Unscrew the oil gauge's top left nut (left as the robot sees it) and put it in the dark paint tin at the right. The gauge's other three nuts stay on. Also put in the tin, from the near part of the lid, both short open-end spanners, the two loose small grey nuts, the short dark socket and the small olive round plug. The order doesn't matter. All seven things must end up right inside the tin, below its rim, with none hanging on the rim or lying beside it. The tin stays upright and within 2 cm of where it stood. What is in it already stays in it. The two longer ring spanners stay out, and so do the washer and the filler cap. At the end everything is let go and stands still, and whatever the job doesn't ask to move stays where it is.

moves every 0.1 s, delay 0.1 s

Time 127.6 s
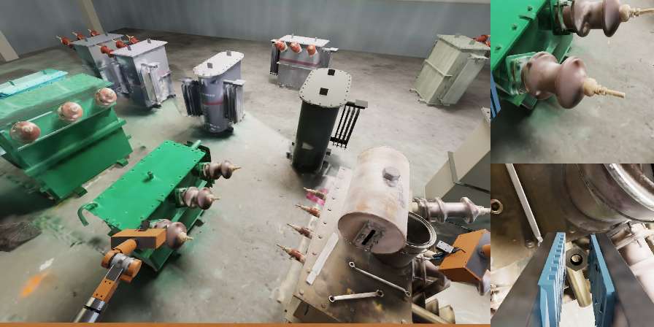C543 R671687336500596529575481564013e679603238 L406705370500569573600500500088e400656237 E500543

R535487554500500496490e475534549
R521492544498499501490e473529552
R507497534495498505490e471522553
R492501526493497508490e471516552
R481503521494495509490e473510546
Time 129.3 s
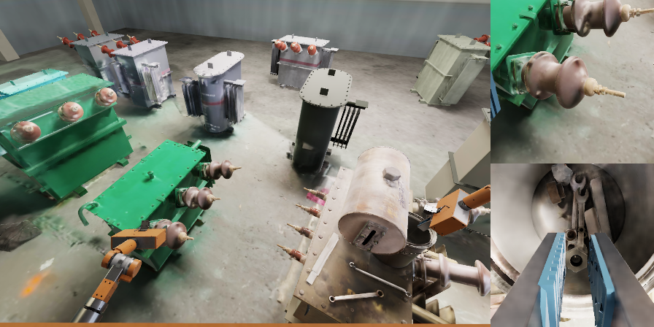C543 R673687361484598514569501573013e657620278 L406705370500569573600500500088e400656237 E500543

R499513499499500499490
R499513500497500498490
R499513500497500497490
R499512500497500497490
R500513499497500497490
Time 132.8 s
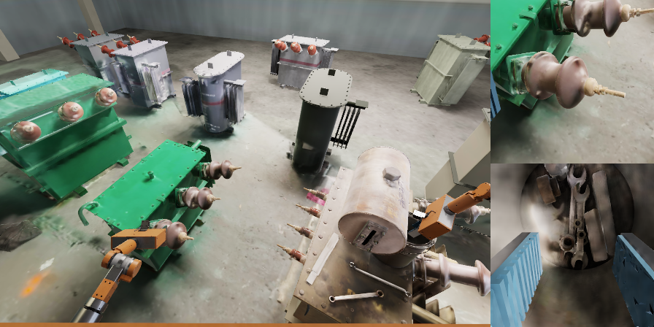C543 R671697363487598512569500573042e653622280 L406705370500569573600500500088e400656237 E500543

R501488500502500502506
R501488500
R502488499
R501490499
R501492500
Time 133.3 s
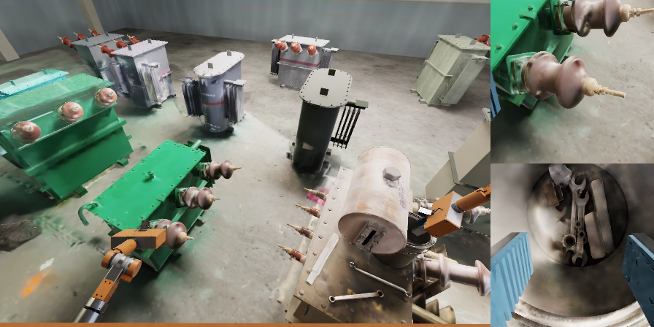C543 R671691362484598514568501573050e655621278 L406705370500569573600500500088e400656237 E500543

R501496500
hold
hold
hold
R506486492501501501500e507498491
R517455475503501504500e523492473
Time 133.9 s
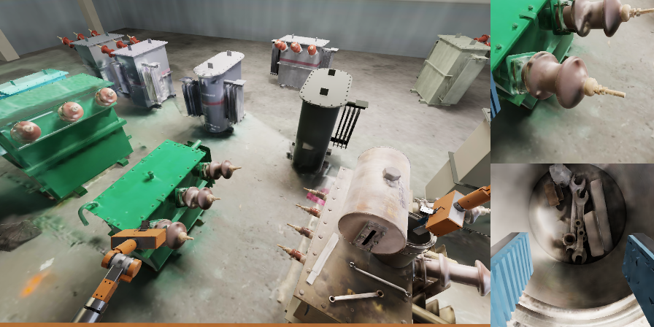C543 R672686361483597515568501573050e658620275 L405705370500569573600500501088e400656237 E500543

R525431461504500504500e533484461
R523444464503500501500e527485467
R511477484e511493486
R503496497
hold
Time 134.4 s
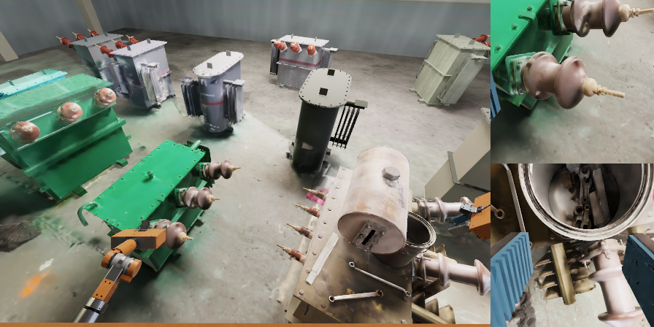C543 R680665348479596519569500573050e667615264 L406705370500569573600500500088e400656237 E500543

hold
hold
hold
hold
hold
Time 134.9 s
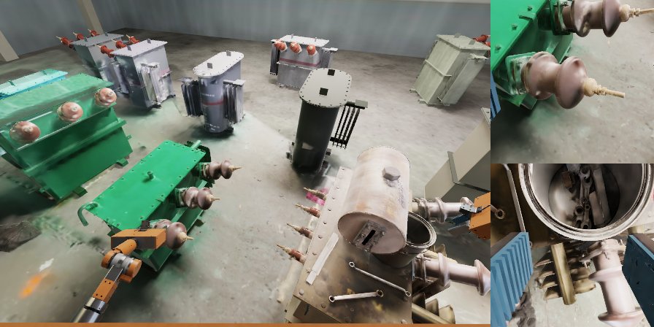C543 R680665348479596519569500573050e667615264 L406705370500569573600500500088e400656237 E500543

hold
hold
hold
hold
hold
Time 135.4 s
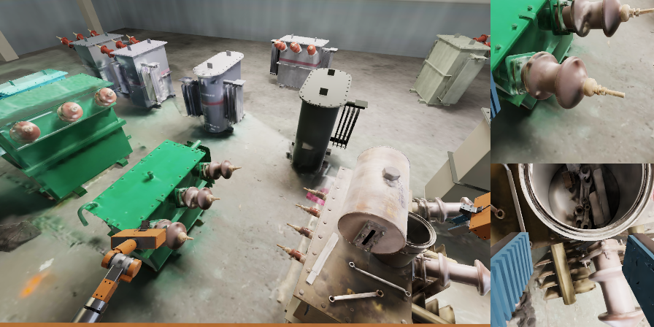C543 R680665348479596519569500573050e667615264 L406705370500569573600500500088e400656237 E500543

hold
hold
hold
hold
hold
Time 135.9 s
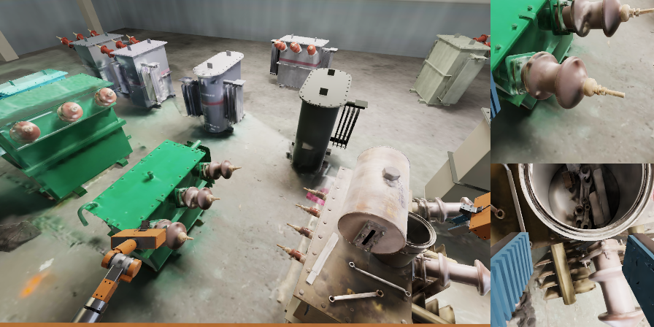C543 R680665348479596519569500573050e667615264 L406705370500569573600500500088e400656237 E500543

done
